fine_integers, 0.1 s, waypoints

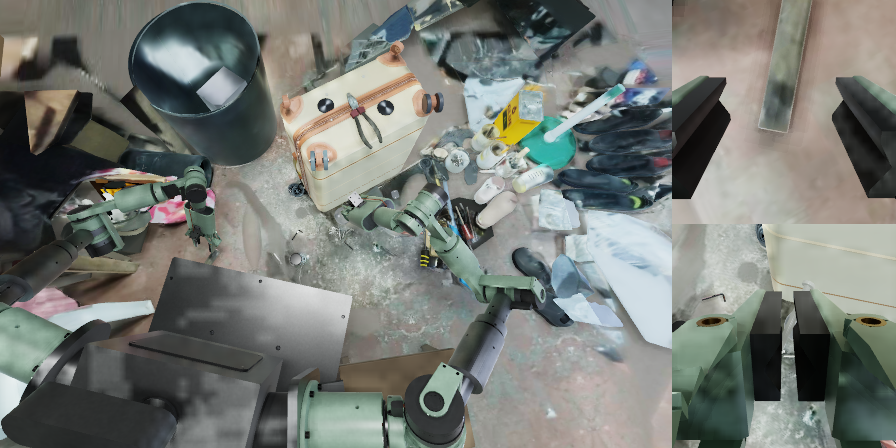R 452 -201 371, 30 40 -87, 81 -59 0, 5. L 263 286 120, -53 7 -85, 14 99 0, 49. Camera 175 -213 1311, 22 4 -97, 21 -98 1
45168,-20065,37142,-25259,-12771,-6736,507,26277,28566,12038,-1809,-25734,-492,4899

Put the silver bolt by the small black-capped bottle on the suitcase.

47311,-23577,42339,-25189,-12898,-6774,0,26287,28582,12035,-1862,-25690,-453,4997
